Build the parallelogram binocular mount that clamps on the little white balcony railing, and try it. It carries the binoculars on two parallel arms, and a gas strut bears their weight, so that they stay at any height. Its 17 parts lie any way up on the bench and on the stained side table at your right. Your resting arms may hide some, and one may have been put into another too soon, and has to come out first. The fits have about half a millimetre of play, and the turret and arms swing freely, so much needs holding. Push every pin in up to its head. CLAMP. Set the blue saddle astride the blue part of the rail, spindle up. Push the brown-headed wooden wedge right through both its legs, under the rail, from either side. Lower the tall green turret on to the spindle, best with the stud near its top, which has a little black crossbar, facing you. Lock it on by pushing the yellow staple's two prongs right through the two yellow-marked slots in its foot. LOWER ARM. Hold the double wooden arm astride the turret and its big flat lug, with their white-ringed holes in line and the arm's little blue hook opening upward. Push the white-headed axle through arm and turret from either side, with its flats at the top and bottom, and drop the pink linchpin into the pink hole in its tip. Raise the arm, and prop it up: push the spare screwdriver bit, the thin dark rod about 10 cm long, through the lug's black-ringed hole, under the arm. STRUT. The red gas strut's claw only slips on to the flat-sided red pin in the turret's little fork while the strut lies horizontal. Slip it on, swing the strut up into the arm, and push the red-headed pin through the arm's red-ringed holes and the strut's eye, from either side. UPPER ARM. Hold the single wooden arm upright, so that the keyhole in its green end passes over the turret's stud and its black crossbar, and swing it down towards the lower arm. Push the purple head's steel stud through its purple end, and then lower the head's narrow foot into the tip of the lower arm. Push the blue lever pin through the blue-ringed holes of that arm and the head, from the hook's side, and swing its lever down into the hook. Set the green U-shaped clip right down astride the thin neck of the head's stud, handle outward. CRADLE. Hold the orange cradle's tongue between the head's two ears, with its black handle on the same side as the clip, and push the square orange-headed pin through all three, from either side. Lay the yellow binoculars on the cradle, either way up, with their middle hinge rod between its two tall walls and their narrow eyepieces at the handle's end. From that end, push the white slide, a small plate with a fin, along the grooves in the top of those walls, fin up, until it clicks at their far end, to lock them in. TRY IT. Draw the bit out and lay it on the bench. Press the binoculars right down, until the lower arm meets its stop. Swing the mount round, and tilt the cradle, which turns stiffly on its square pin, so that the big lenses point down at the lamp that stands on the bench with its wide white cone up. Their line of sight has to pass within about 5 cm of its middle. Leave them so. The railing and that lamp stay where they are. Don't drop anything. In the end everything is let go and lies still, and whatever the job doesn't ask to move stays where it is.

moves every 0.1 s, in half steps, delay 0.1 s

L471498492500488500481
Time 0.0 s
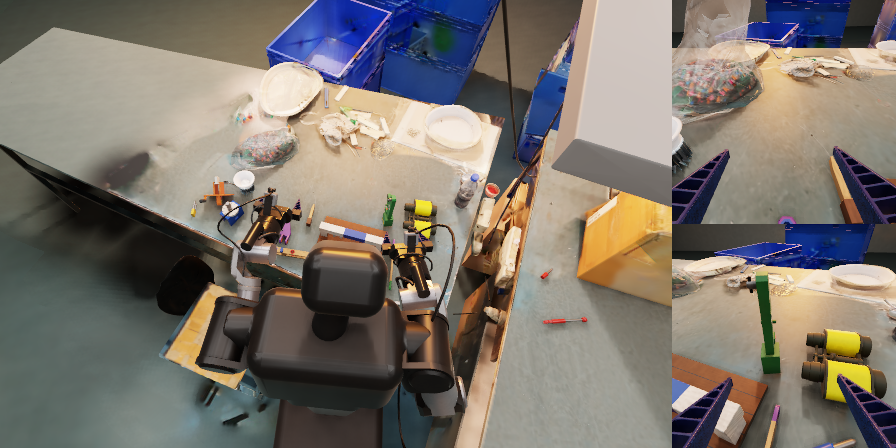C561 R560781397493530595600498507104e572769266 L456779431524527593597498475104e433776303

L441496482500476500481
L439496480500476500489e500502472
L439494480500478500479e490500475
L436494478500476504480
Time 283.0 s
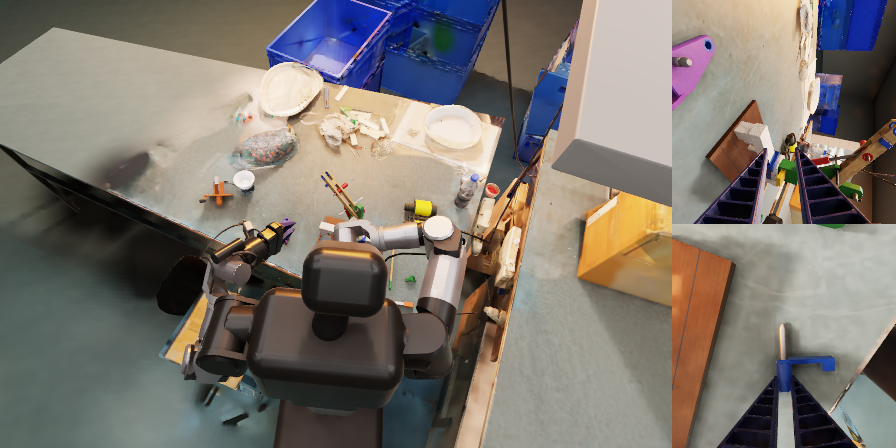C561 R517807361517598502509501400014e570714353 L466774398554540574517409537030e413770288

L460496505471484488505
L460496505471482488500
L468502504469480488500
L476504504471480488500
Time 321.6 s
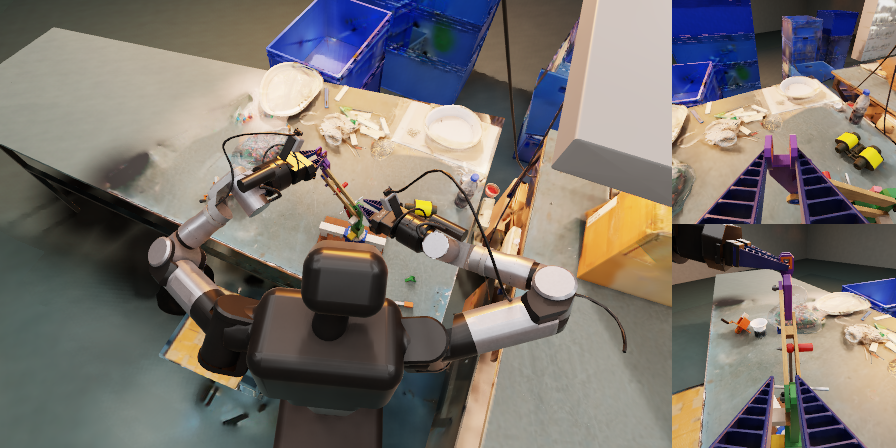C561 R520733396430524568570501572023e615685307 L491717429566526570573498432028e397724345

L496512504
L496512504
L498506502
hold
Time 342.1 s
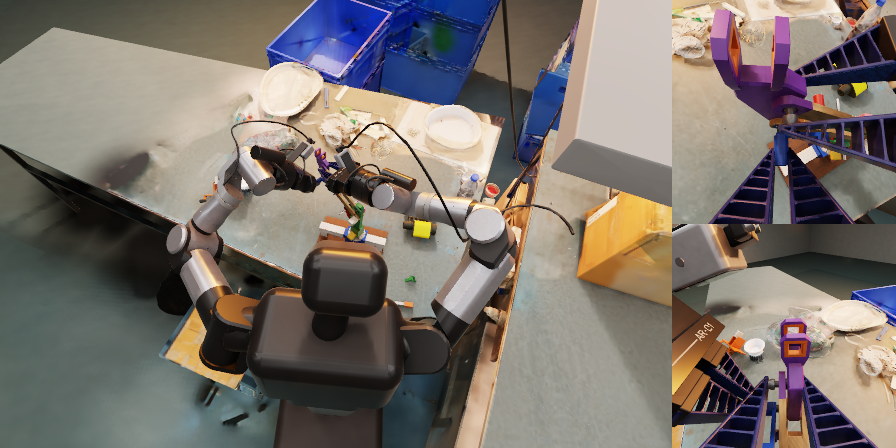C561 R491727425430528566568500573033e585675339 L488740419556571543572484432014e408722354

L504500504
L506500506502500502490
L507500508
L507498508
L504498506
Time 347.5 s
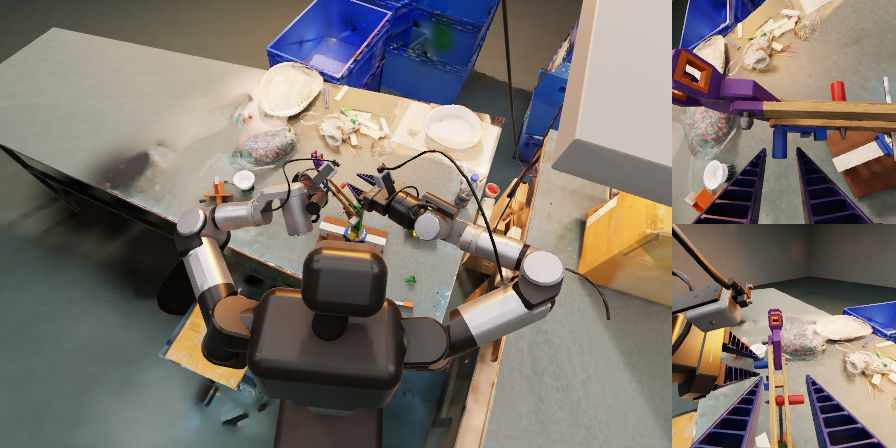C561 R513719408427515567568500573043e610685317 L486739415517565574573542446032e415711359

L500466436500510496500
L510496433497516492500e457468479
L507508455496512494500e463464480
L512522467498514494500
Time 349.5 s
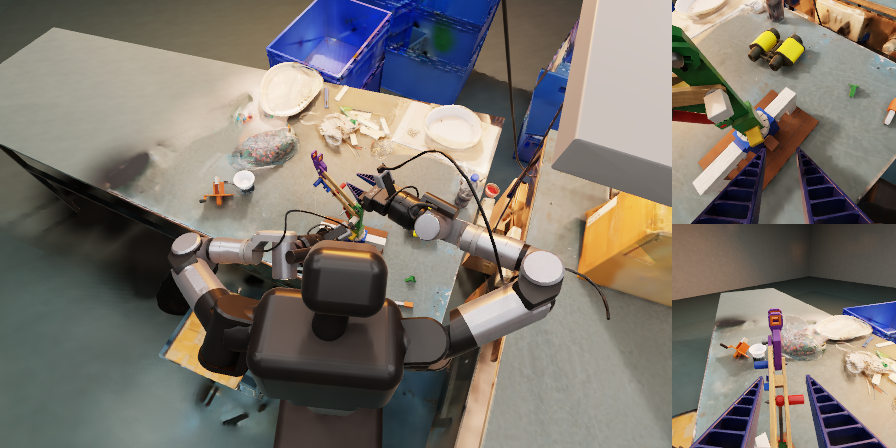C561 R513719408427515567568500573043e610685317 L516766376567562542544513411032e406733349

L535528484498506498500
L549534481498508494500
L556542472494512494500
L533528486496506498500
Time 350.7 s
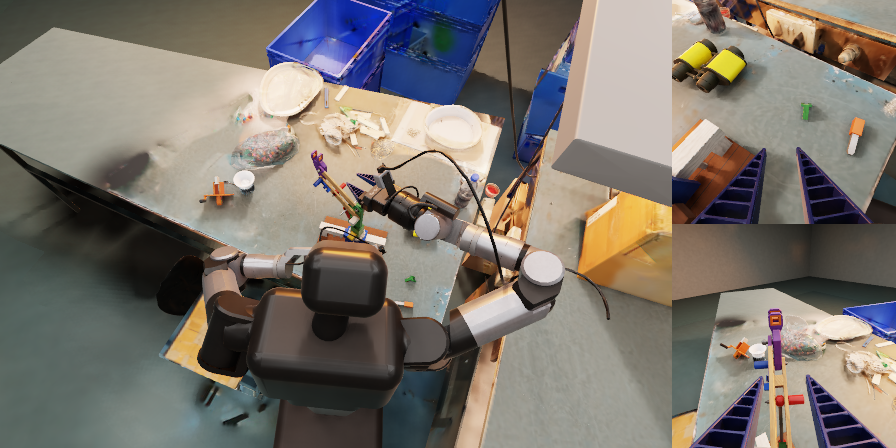C561 R513719408427515567568500573043e610685317 L544784363579556526528504404032e424751346

L527524488498504498500
L529522488498506496500
L527524486498506498500
L520518493
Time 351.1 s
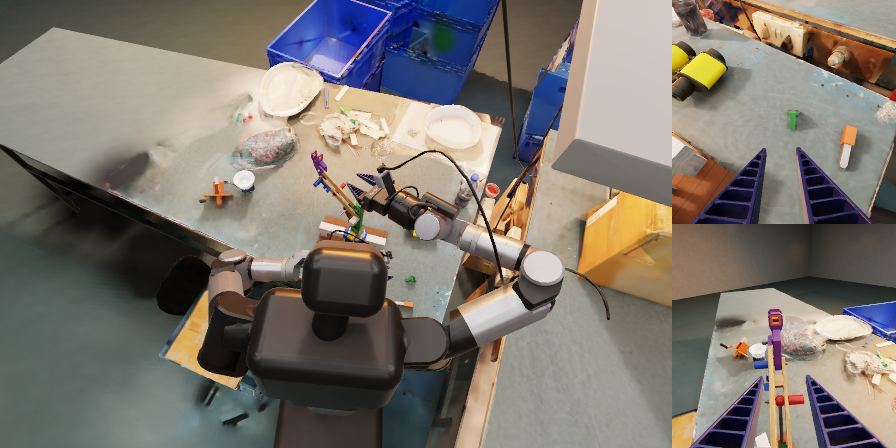C561 R513719408427515567568500573043e610685317 L550788361581554521524502403032e429753345

L517514491498502498500
L514512493
L512512495498502500500
L512510495
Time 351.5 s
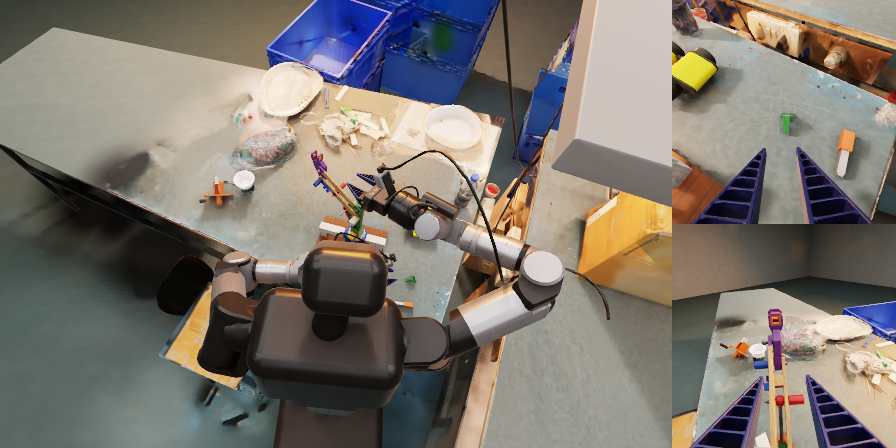C561 R513719408427515567568500573043e610685317 L553791359582554520523500403032e431755345

L512510495500504500500
L514508495
L508506497e508508493
L504502498e503508492
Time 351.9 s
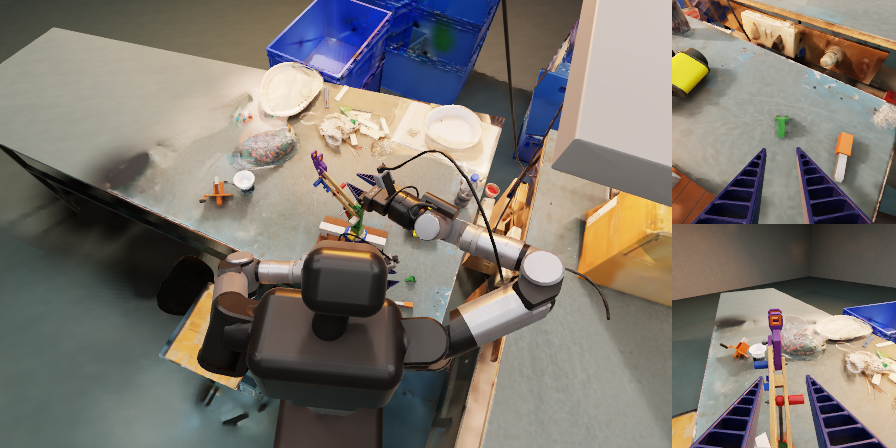C561 R513719408427515567568500573043e610685317 L556792358583553518521500402032e433755345

hold
hold
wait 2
L512528505500504500500
L523548511500508500500
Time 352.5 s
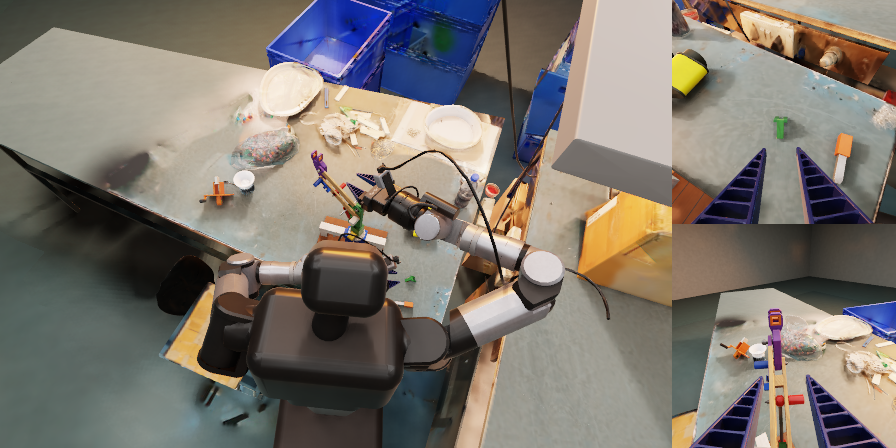C561 R513719408427515567568500573043e610685317 L557793358583553517520500402032e434756344

L521552513500506502500
L517536511
L518526505500502500500
L522518503
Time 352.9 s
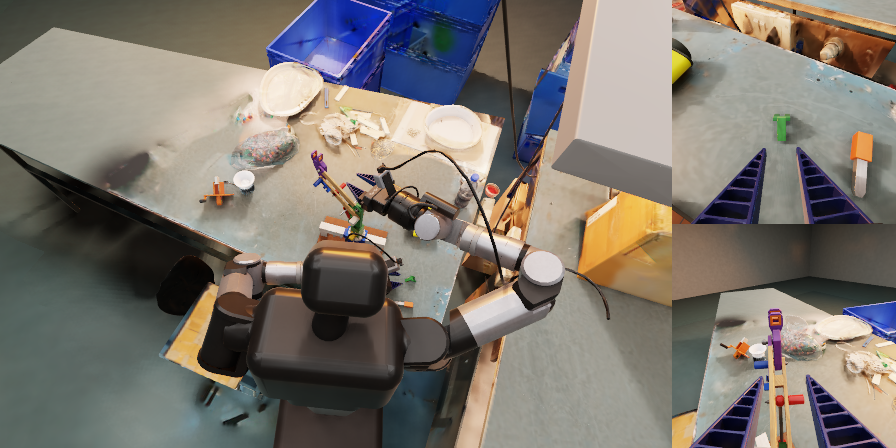C561 R513719408427515567568500573043e610685317 L561802360583554514517500401032e438756344

L520514505
L514510503
L512510503
L512508501
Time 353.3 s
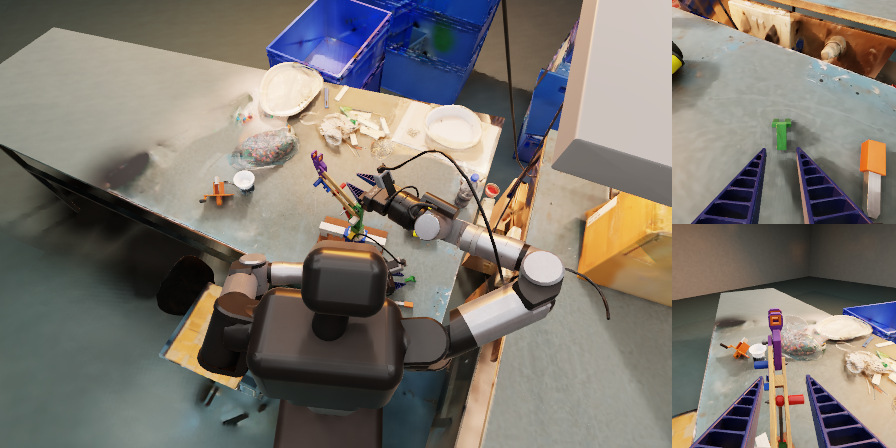C561 R513719408427515567568500573043e610685317 L564805360583554514517500401032e441757344

L510506501
L512506501e513492509
L512506501e515490509
L506502502
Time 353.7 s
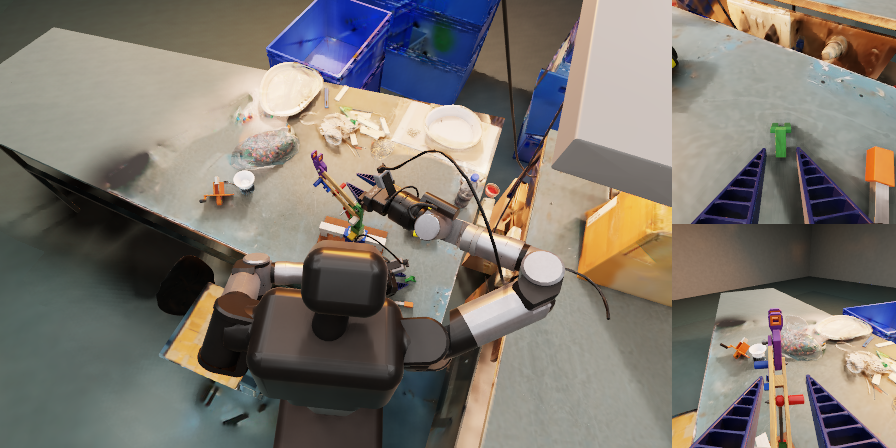C561 R513719408427515567568500573043e610685317 L566806361583554514517500401032e444756344

hold
hold
hold
L502498500500502500469
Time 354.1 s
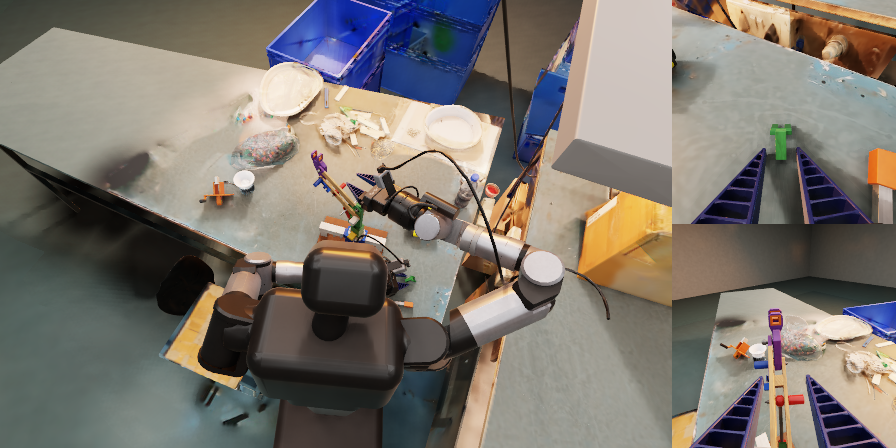C561 R513719408427515567568500573043e610685317 L567807361583554514516500401032e444756345

L502500500500502500469
L500500502500500500483
L498502502500500502492
L498502500500500502492
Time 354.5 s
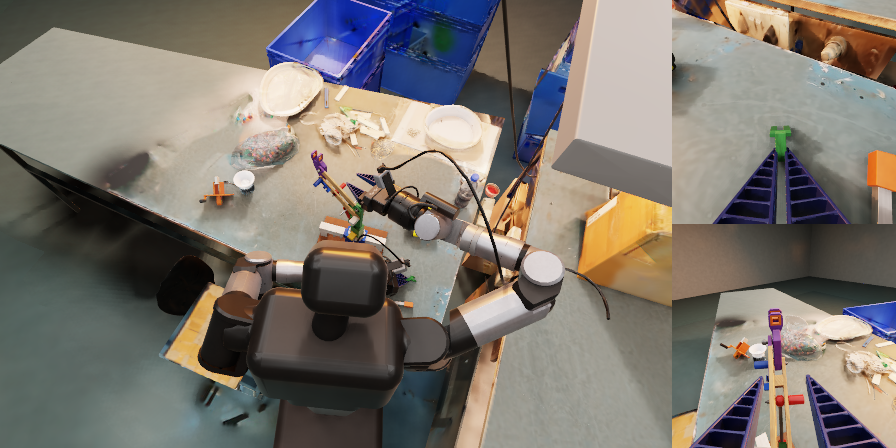C561 R513719408427515567568500573043e610685317 L567806361583553513516500401009e445755345

L498502500500500500492
L500478500
L500456500
L504438500
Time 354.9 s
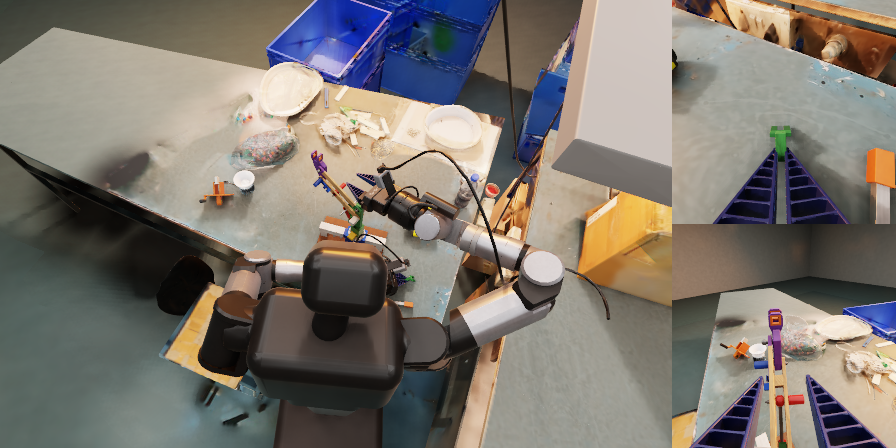C561 R513719408427515567568500573043e610685317 L567804361583554514516500401009e444755346

L504440500
L504462500
L502484498
hold
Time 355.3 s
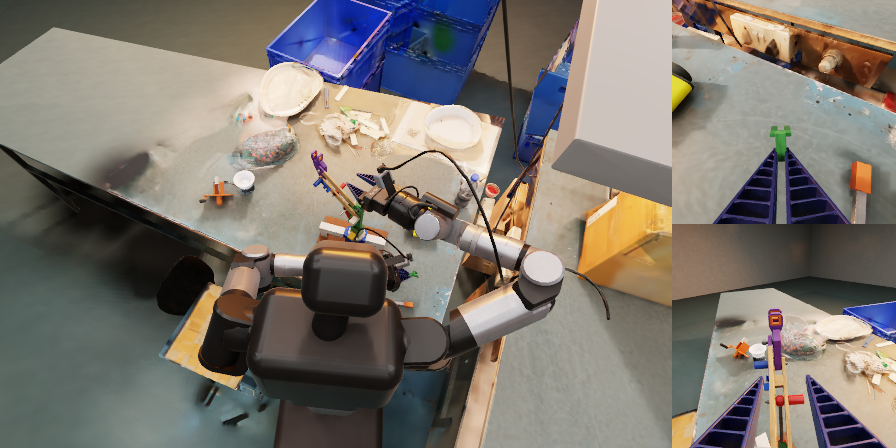C561 R513719408427515567568500573043e610685317 L567795361583554513516500401009e444752349

hold
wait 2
L464474494498496504492
L427448489496494506492
L417432483496494504492
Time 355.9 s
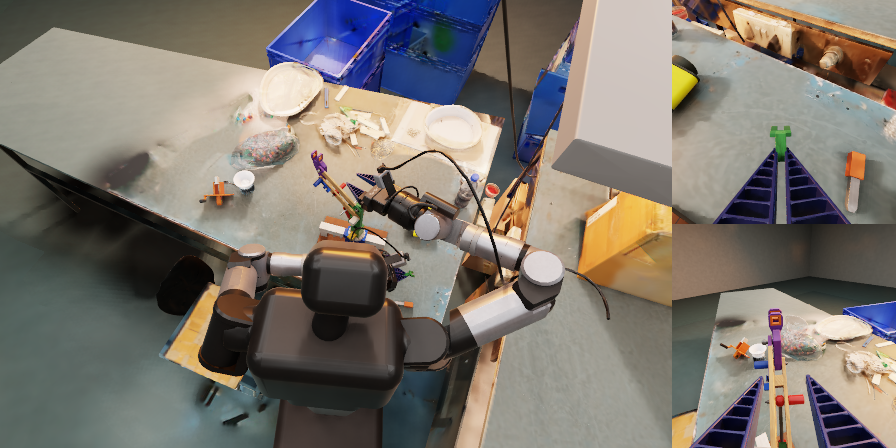C561 R513719408427515567568500573043e610685317 L561792361581556515518499402009e440751349

L417434481494494506492
L417434481494494506492
L417432483496494504492e440474502
L417434483498494504492e442472498
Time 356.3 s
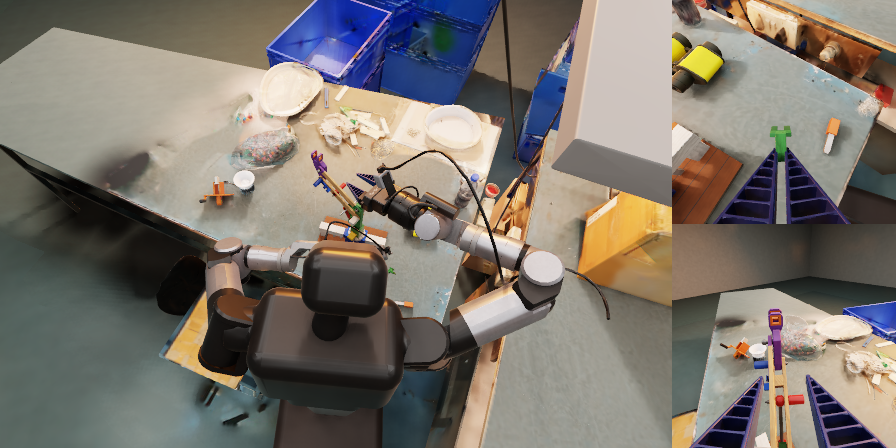C561 R513719408427515567568500573043e610685317 L543780358577561517524496403009e425744351

L415436484496492506492
L418432495495492508492
L422426509495490508492
L430424531495486510492
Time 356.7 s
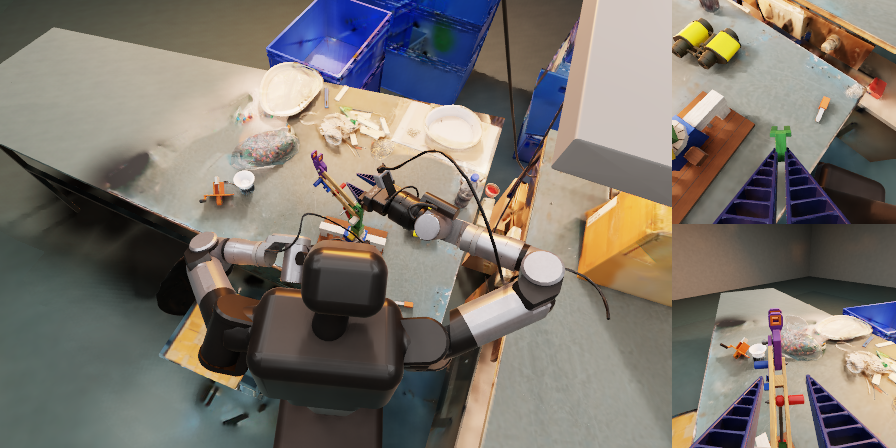C561 R513719408427515567568500573043e610685317 L524767356572567518531493405009e414735352

L435424544495486512492
L437424554495484514492
L436424556495482514492e484436505
L437422554493482512492e488442503
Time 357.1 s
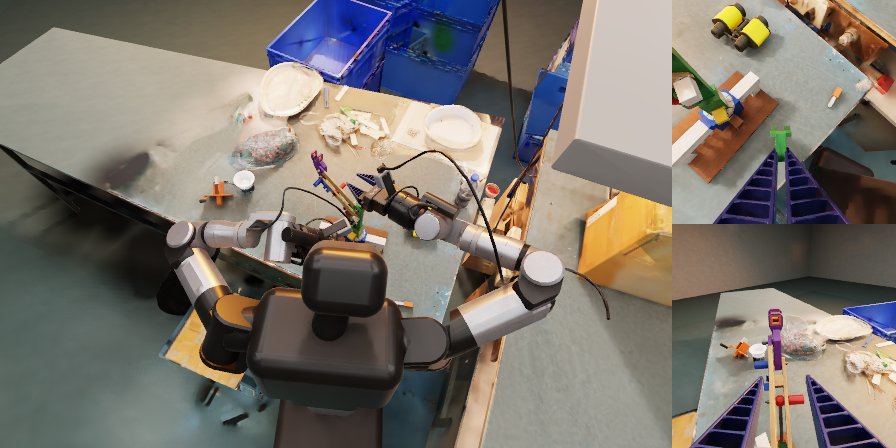C561 R513719408427515567568500573043e610685317 L510753363562575521542491409009e407719354

L437422554493482512492
L438424556493482514492
L437424554491484515492
L435424552491484513492
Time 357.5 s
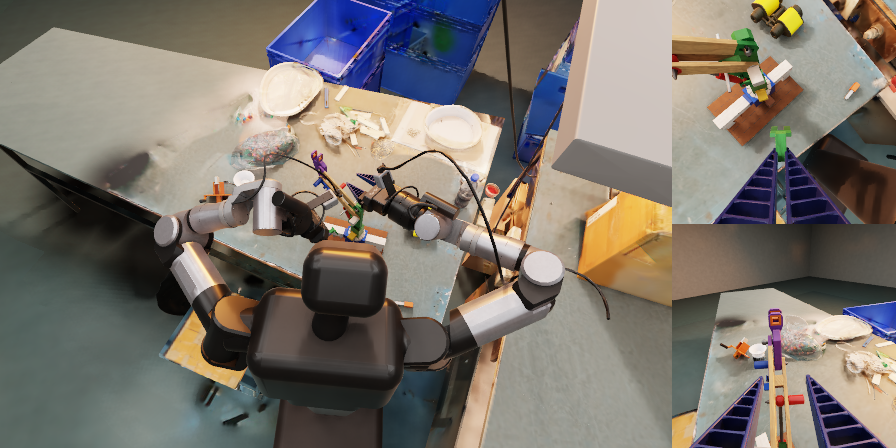C561 R513719408427515567568500573043e610685317 L496738374550583523553491416009e405707354

L435424552493482512492
L437424552493482512492
L437426552491482513492e509424489
L466446558491484513492e528430498
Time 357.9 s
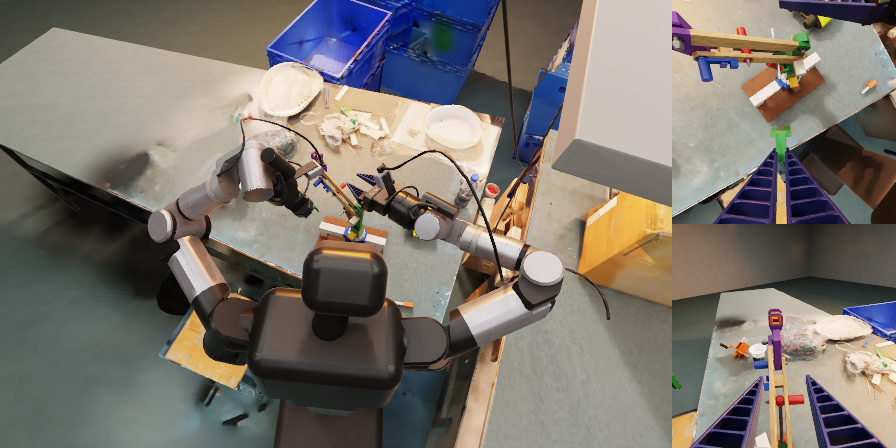C561 R513719408427515567568500573043e610685317 L482723384538589523564492423009e408695354

L494464569493486511492
L508476564493490509492
L514482563495488508492
L522486565495490508492e571458509
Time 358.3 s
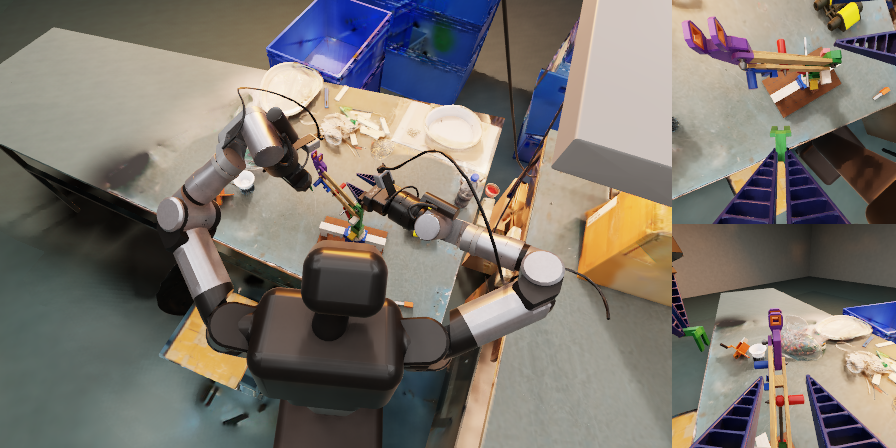C561 R513719408427515567568500573043e610685317 L480716397529593521571494430009e417685356

L524488565492490507492e578454505
L513490541496492504492
L512496533498494504492
L515496541498494504492
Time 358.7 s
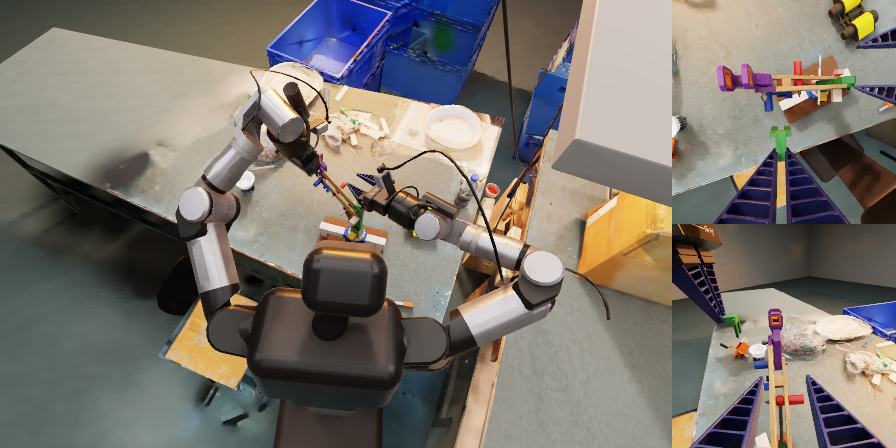C561 R513719408427515567568500573043e610685317 L483714408523595519575495434009e431679358

L517498539496494504492
L510496531496494502492e568476492
L510496525498494502492e565478488
L503496522500494502492
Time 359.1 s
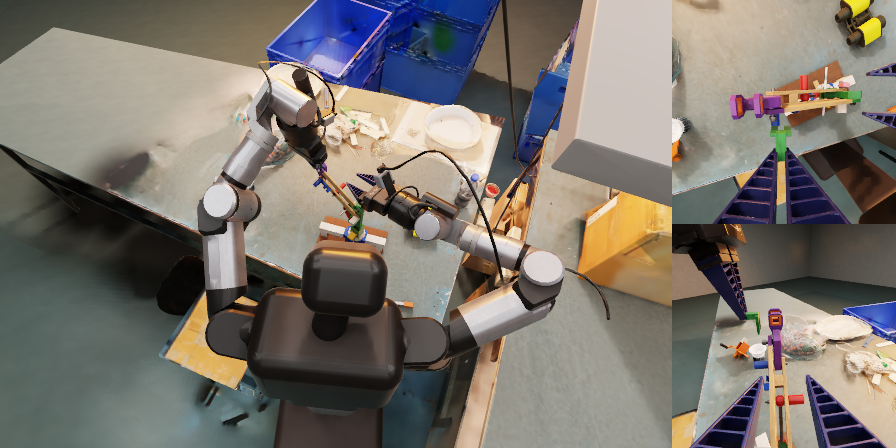C561 R513719408427515567568500573043e610685317 L486714415520596517577495436009e444676357

L503504510
L500510504
L500516502
L502516500
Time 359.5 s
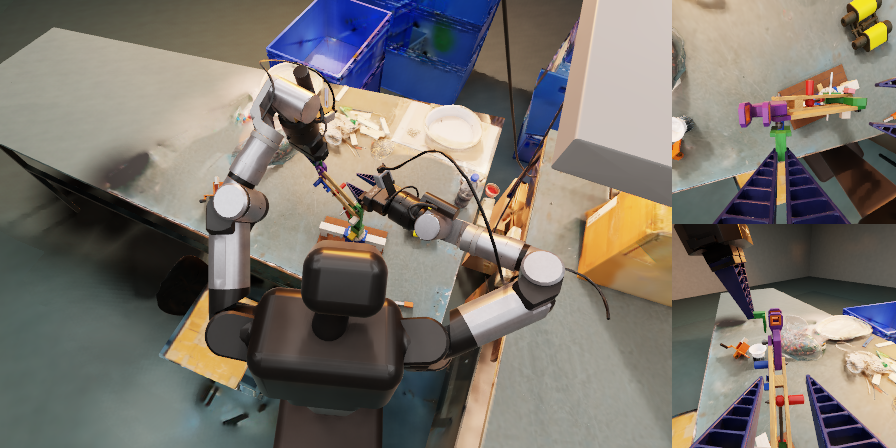C561 R513719408427515567568500573043e610685317 L487715417519597518578496438009e448675357

L502514500
L504512502
L504508502
hold
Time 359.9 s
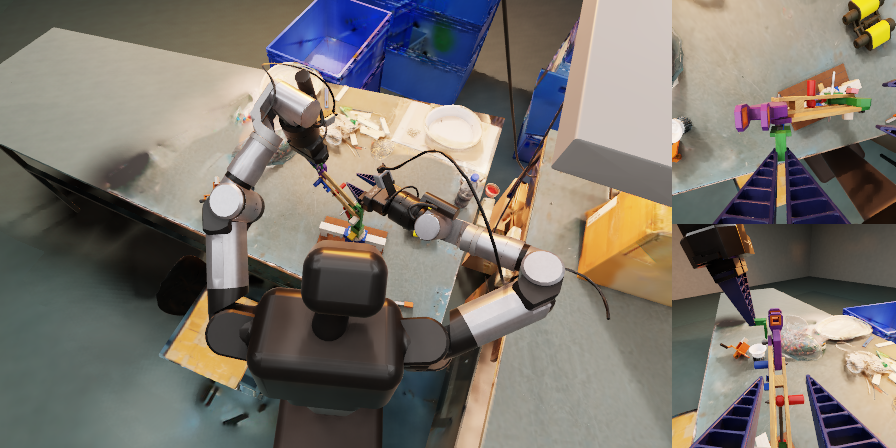C561 R513719408427515567568500573043e610685317 L487718417519597518578496438009e445677358

hold
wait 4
L496502500500498502492
L492504501
L492504503
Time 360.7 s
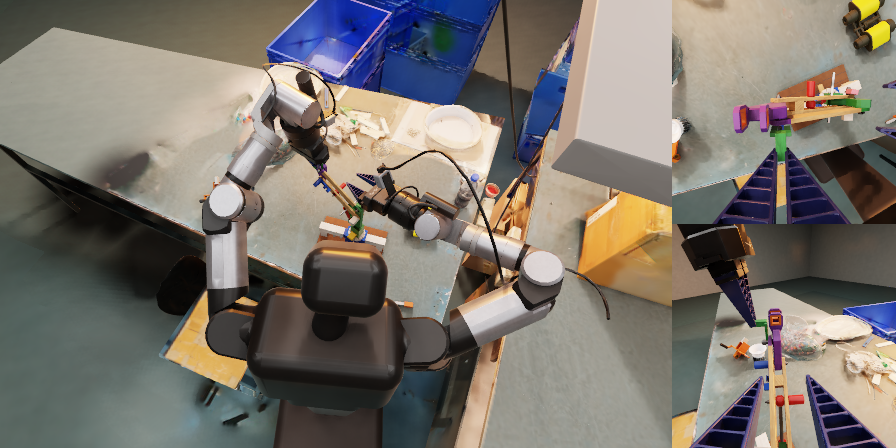C561 R513719408427515567568500573043e610685317 L487718417519597518578496438009e445677358

L496502502
L498506500
L500510500
L500514500
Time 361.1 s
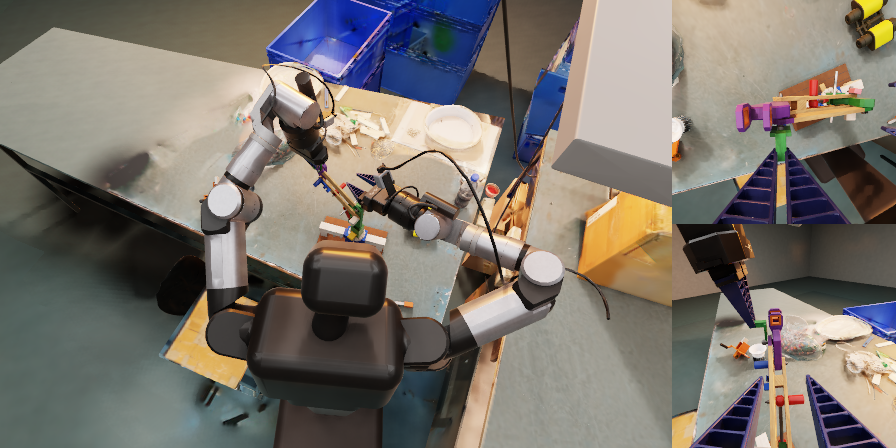C561 R513719408427515567568500573043e610685317 L486719417519597518579496438009e444678358

L500514500
L500508500
hold
Le496492496
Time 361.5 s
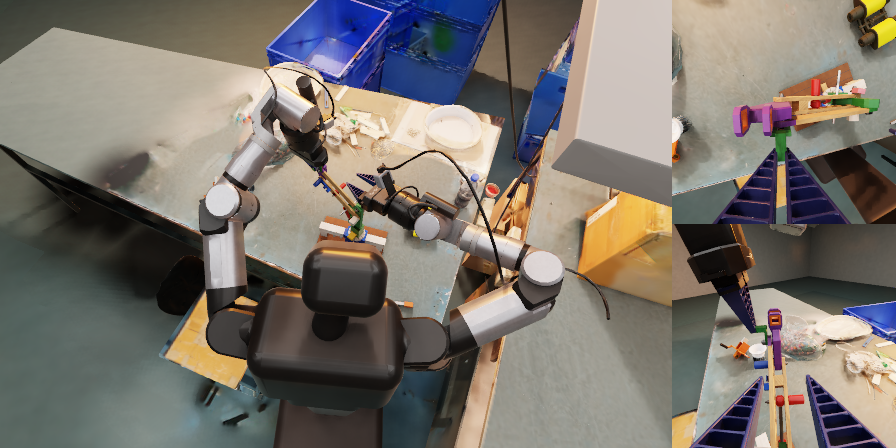C561 R513719408427515567568500573043e610685317 L486721417518597518579496438009e443679359

Le496492496
L496498502
hold
hold
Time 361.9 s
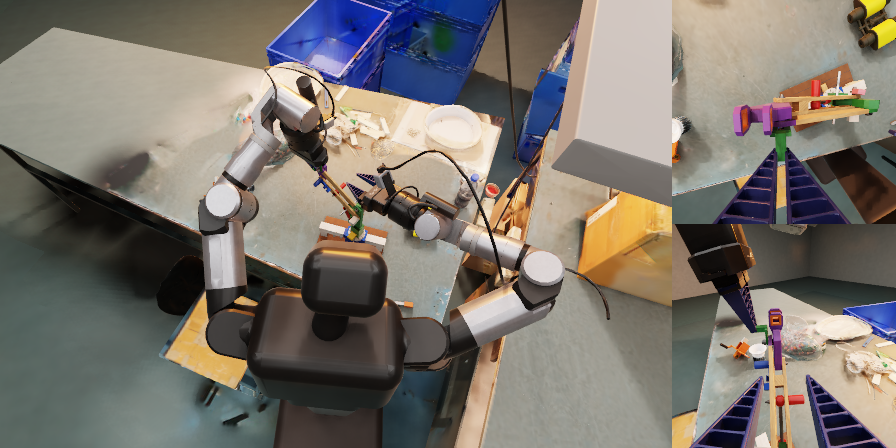C561 R513719408427515567568500573043e610685317 L486721417518597518579497439009e442678358

hold
hold
hold
hold
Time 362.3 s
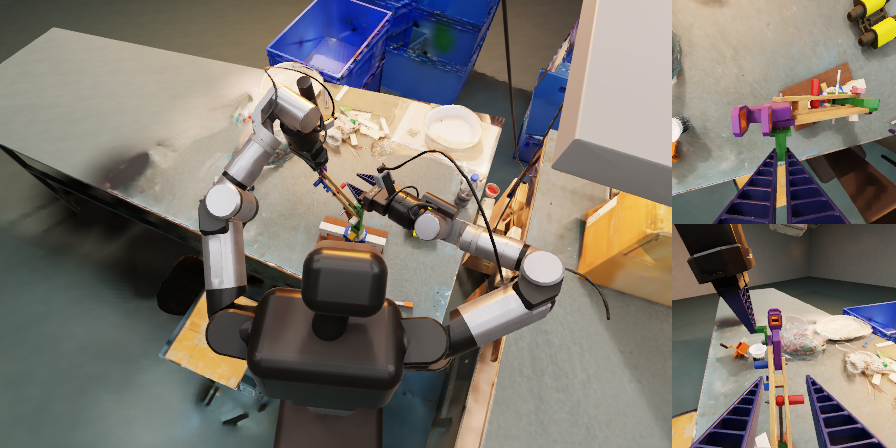C561 R513719408427515567568500573043e610685317 L486721417518597518579496438009e442678358

L500506500
L500512500
L500518498
L502516498
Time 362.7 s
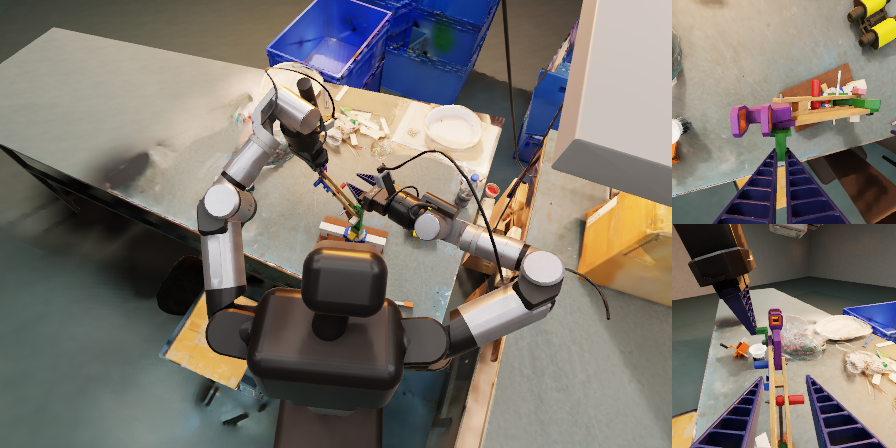C561 R513719408427515567568500573043e610685317 L486722417518597518579497438009e441678358

L500514498
L500514500
L500510500
L500506498
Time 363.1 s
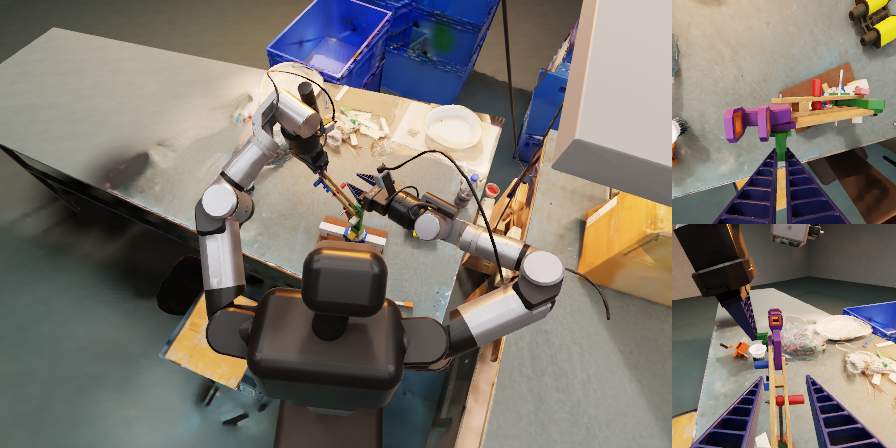C561 R513719408427515567568500573043e610685317 L486725417518597518579497438009e440679359

hold
hold
hold
hold
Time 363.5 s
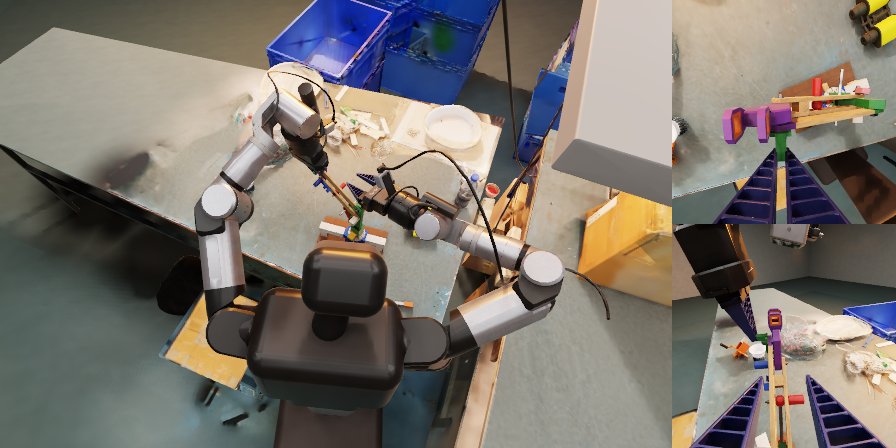C561 R513719408427515567568500573043e611685316 L486725417518597518579497438009e439679359

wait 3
R525504516506506500500 L500500500500498500520
R550508533510512499500 L500500500500498500520
R567512542510516501500 L500500500500500500514
R542506527508510501500
R544508523508510499500
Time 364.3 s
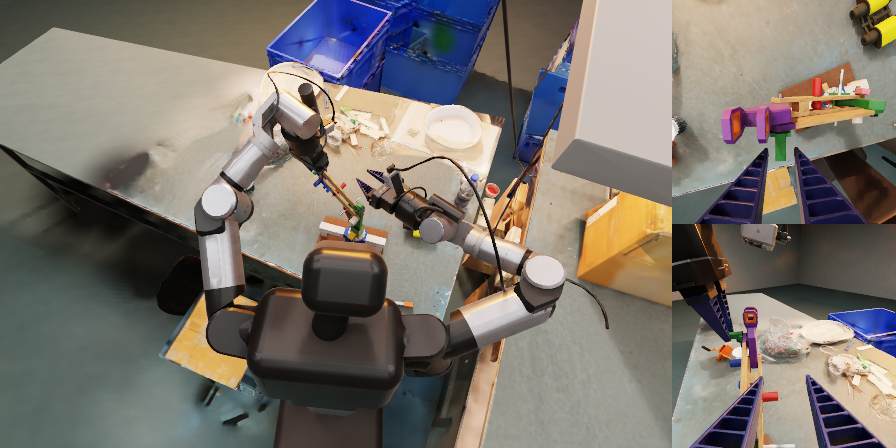C561 R522721413432510573573495568043e613689315 L486725417518597518579496439027e439680359

R556508526512510499500
R570514531512514499500
R547508521508510499500
R547510513510506499500 L496480496
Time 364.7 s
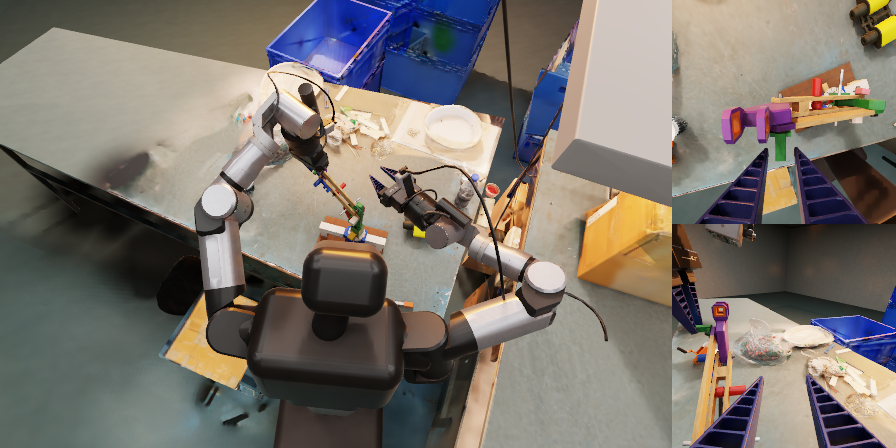C561 R532723418438505578577490562043e615693312 L486725417518597518579496439027e439679359

R561512514514506497500 L491458493
R575522517514510497500e507510484 L491446491e513466483
R549512511510508499500 L498464494
R544524497508502495494 L476486504504496500500
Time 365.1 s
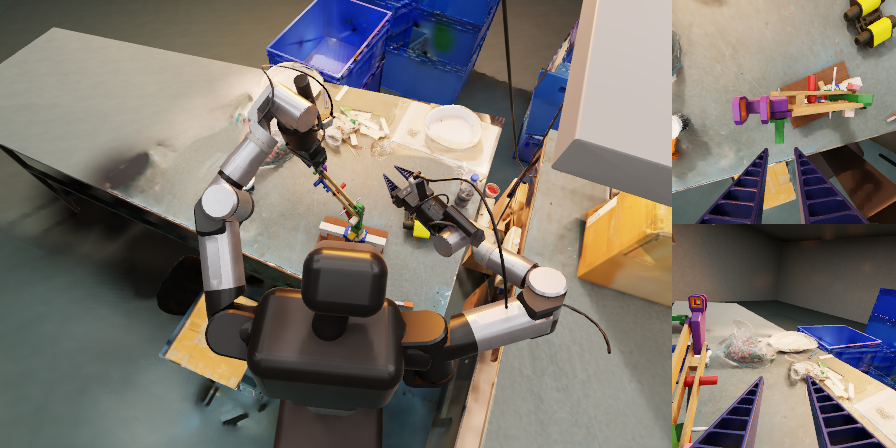C561 R544725421441499581580483558043e616696309 L485718416519597518579496439027e440676357

R553526486514498493494 L458498505506492500500
R569540485511500491500 L450500505508492499500
R544526493506502496500 L474500502
R533530482506498496500 L468518506506494500505
